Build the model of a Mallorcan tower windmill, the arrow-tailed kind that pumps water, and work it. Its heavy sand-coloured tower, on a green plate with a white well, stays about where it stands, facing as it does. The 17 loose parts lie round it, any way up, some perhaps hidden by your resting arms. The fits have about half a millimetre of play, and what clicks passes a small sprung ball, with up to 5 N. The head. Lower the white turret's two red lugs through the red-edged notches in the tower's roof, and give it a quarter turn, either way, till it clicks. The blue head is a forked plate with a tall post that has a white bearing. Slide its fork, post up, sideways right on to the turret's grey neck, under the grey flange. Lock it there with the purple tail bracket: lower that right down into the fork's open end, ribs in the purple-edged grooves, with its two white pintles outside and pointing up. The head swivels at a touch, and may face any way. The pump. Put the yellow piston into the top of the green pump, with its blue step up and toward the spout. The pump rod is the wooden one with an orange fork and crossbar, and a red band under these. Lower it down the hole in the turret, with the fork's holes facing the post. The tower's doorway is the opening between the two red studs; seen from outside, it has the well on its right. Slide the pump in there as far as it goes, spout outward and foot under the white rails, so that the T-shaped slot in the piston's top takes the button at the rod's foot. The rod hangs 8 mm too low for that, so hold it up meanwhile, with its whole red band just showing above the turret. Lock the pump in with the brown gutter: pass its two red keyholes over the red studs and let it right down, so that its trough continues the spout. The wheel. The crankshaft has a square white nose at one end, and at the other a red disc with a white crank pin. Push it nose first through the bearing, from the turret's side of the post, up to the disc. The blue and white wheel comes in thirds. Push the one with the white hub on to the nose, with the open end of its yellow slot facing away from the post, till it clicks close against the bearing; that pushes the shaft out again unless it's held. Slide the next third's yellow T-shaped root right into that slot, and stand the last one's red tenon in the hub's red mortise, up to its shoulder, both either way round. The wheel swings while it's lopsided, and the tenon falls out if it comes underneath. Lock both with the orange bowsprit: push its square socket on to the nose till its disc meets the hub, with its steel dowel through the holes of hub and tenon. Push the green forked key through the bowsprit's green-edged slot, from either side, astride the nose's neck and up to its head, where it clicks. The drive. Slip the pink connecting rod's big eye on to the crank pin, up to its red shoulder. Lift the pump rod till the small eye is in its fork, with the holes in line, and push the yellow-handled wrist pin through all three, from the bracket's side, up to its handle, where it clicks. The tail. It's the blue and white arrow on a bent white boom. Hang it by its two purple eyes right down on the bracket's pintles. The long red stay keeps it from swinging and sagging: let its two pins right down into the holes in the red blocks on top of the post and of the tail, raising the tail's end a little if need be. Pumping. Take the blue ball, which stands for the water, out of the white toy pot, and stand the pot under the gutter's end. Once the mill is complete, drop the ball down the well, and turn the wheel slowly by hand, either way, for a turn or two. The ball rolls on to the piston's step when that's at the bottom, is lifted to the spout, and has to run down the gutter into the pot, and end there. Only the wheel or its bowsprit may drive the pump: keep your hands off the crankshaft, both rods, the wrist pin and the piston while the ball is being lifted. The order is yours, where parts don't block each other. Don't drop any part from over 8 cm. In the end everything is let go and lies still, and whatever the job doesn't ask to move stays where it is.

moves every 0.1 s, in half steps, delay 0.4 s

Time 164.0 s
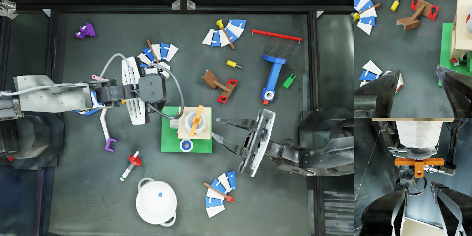C584 R516624259407500536464500407027 L489643285566571524515519403049

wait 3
L504500502
L515498514503500495500
L531492529506498489500
L549486547510500481500
L562478565513500475500
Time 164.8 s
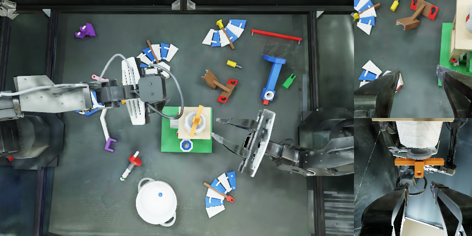C584 R516624259407500536464500407027 L489643285566571524515519403049

L571474576515502471500
L578472575516506467500
L580474571514512464500
L578478565511518464500
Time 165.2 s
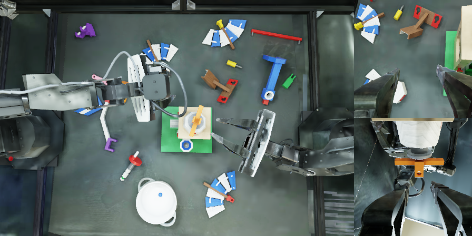C584 R516624259407500536464500407027 L495642290572564526515523404049

L571486555508524467500
L564496543505530469500
L553506531500534473500
L537516521496538477500
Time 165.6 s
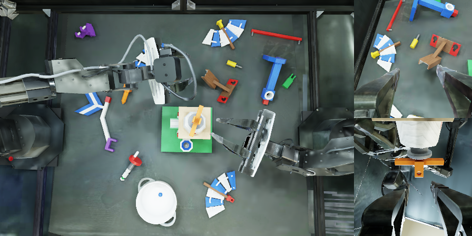C584 R516624259407500536464500407027 L506639300583549526515526405049

L522524513491540481500
L507530508488538486500
L496532501484536490500
L487534498483536493500
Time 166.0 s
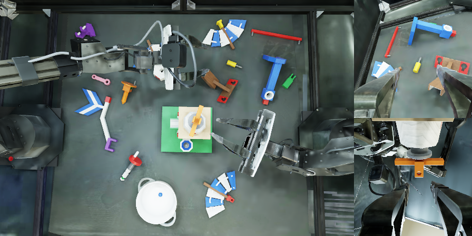C584 R516624259407500536464500407027 L518641305595532506498526403049

L480532499485532498500
L477526501486526499500
L480518504489518499500
L487508506493510498500
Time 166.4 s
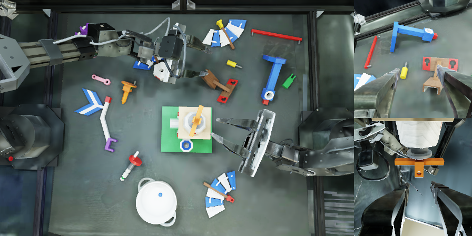C584 R516624259407500536464500407027 L518649303594526480475517405049

L495496510
L499492514
L500490516
L502490517
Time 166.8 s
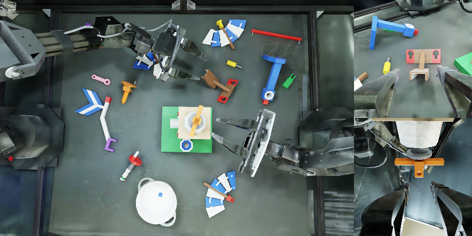C584 R516624259407500536464500407027 L514655302591525466463510408049

L502490514
L502490514
L501492513
L502492509
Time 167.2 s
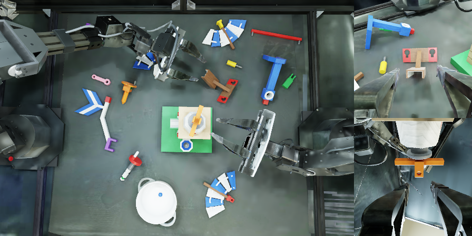C584 R516624259407500536464500407027 L513655301590525464461509409049

L501494504
L501494502
L501496502
hold
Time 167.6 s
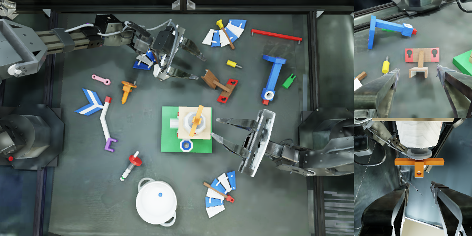C584 R516624259407500536464500407027 L513655303590524465462509408049

hold
L503520500496508501500
L502568499486524505500
L495592497482530507500
L490568498488520505500
L493528498496510501500
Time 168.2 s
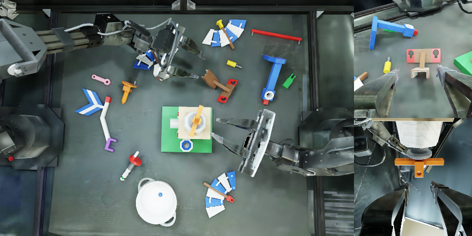C584 R516624259407500536464500407027 L514654303590523464461509408049

L499510496
L499506496
L499508496
L499508496
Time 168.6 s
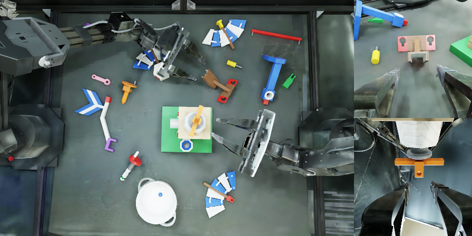C584 R516624259407500536464500407027 L514665304585522452450501413049

L499506496
hold
hold
hold
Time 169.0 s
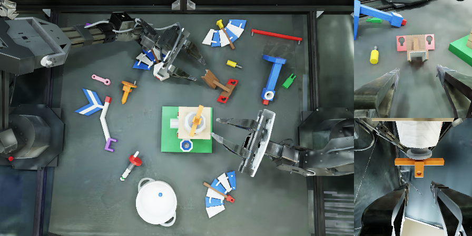C584 R516624259407500536464500407027 L514665303584522451449501414049

L516504491
L531510481501500502500
L538508477
L528504478
L522502483
L521502490
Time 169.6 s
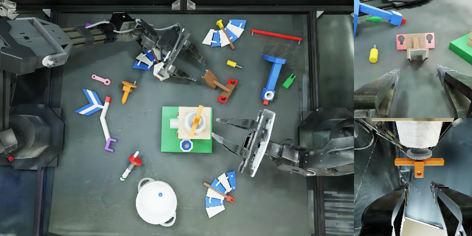C584 R516624259407500536464500407027 L515666303584523451450501414049

L521502490
L521502487
L519502486501500502500
L518500490
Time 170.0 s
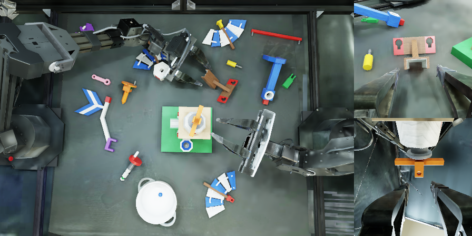C584 R516624259407500536464500407027 L519668300584523451449501414049

L518498493
L516500491
L512500492
L509498492
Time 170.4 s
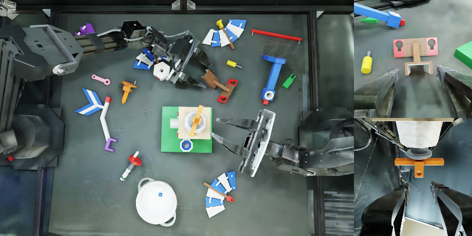C584 R516624259407500536464500407027 L522668298584524451449501414049

L506498498
L504496499
L504498499500500500460
L503498497498500501460
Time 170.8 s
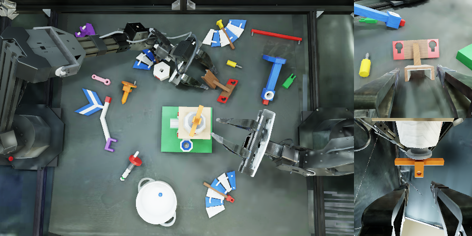C584 R516624259407500536464500407027 L523669297584524451449501414049

L504496499500500500464
L502500496500500500472
L502500499500500500472
L498500501500500500472
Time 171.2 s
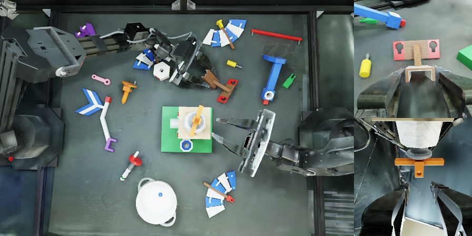C584 R516624259407500536464500407027 L524669298584524451450501414029

hold
hold
hold
hold
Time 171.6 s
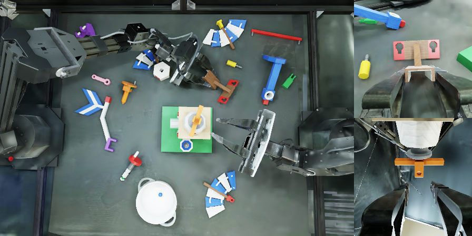C584 R516624259407500536464500407027 L524669297584524451449501414029

L500484500
L500470500
L500446500
L501424502
L501410504515498487490
L498408507528498478490
L495406507536496474490
L492406507536496474490
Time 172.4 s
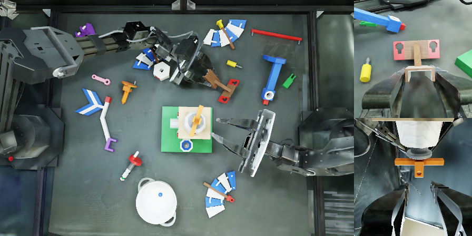C584 R516624259407500536464500407027 L524663297584524451449500414029

L490408504536496474490
L486410505536496474490
L483412502537496476490
L480412499537496476490
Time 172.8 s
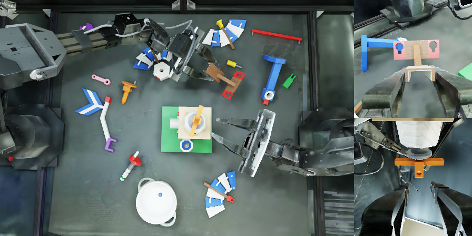C584 R516624259407500536464500407027 L524648298587521456452523415029

L477416498537494478490
L475418495537494478490
L471420494537494478490
L469424492537494478490
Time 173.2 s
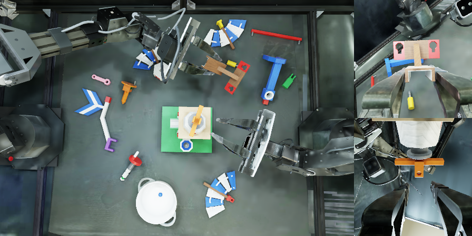C584 R516624259407500536464500407027 L521634298591517462458550424029

L468428491537492478490
L465430488537492481490
L461432468532490482490
L458434446527488485490
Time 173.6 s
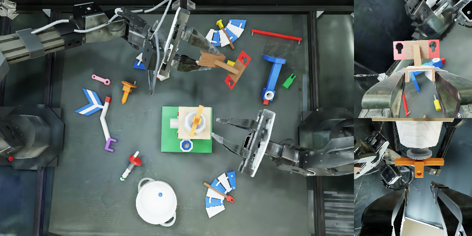C584 R516624259407500536464500407027 L517620297594513468469572438029

L460456426513490491490
L463478421500490497490
L464494422493490501490
L475502450494492502490
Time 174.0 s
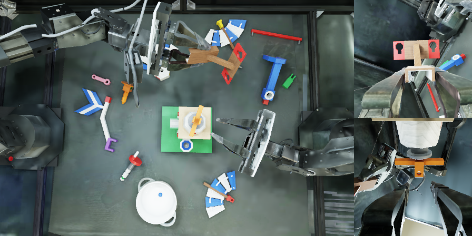C584 R516624259407500536464500407027 L511609294596508475480586453029

L471510454494492505490
L461518452492490507490
L460518448492492507490
L457522445492494507490
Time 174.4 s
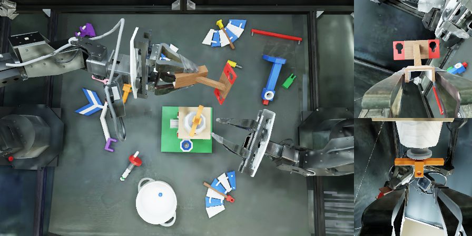C584 R516624259407500536464500407027 L505602278598505480486588455029

L451530450492492509490
L447540451492492512490
L444546451489494515490
L457542463492496512490
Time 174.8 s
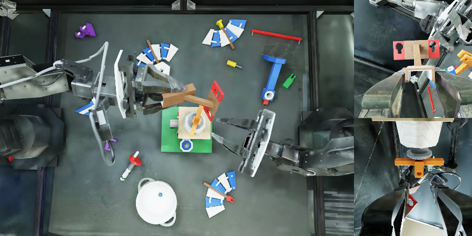C584 R516624259407500536464500407027 L498603270599506484487587452029

L461544470496496511490
L462550475499498514490
L463550476499498514490
L469544479501498513490
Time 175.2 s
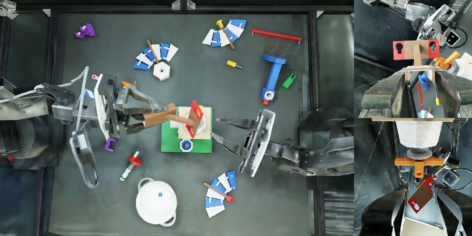C584 R516624259407500536464500407027 L489607262599510487485584448029

L474542485501498510490
L481536487501500510490
L486536493505500509490
L489536496511502509490
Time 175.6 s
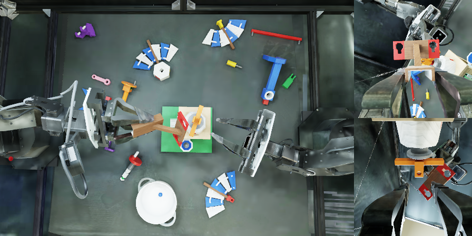C584 R516624259407500536464500407027 L483612258598514489482584448029

L490536498514502509490
L490536498514502509490
L492536497514502509490
L492534497511502509490
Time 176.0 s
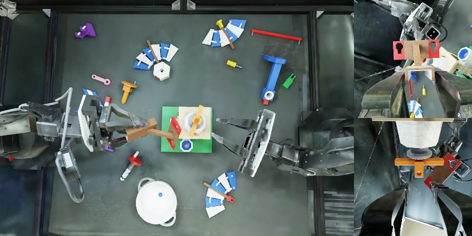C584 R516624259407500536464500407027 L480615256598517490481585452029

L495530497507502508490
L496524498502502506490
L499520498
L499520498
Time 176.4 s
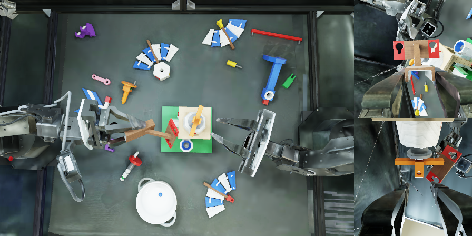C584 R516624259407500536464500407027 L479617256598519491479589459029

L499520498
L500522500498500507490
L500516500
L500512500
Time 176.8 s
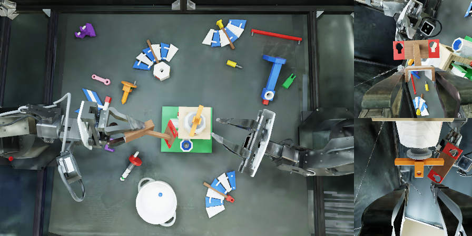C584 R516624259407500536464500407027 L479617256598520490478590461029

L500508500
hold
L496514501515502502490
L490524501530506503490
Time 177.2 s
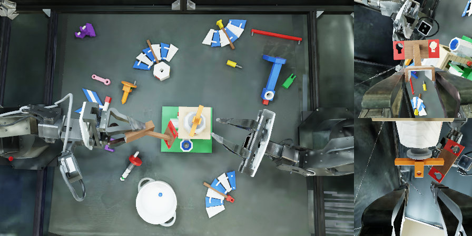C584 R516624259407500536464500407027 L479619255597522490476589461029

L487532501539510506490
L489532499541510507490
L489532502542512506490
L489532502541512507490
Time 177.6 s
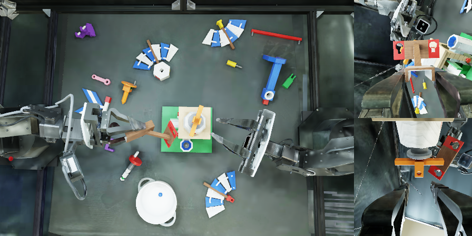C584 R516624259407500536464500407027 L478622256597524491474592469029

L489530499541512504490
L489530502542512506490
L489530502539514506490
L487530501539514506490
